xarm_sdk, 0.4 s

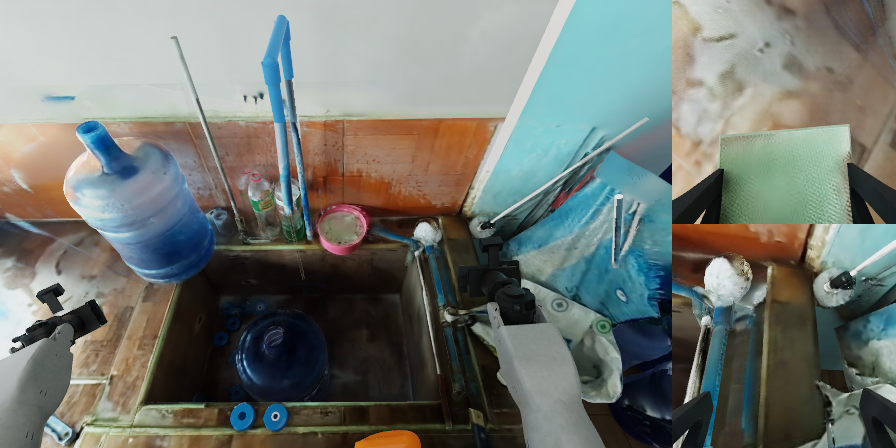R 590 -285 171, 79 -8 -61, 2 -99 16, 89. L 484 719 86, 53 36 -77, 56 -83 0, 70. Base. Camera 162 58 897, 61 2 -79, 1 -100 -2
right.set_servo_cartesian([589.6, -285.0, 171.3, 165.5, -51.2, 12.6])
right.set_gripper_position(841)
left.set_servo_cartesian([484.1, 719.5, 86.0, 179.8, -39.9, 34.5])
left.set_gripper_position(658)
base.move(0.0, 0.0, 0.0)

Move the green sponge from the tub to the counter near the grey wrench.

right.set_servo_cartesian([589.6, -285.2, 171.5, 165.5, -51.2, 12.6])
left.set_servo_cartesian([485.9, 736.6, 36.4, 180.2, -39.6, 34.5])
left.set_gripper_position(606)
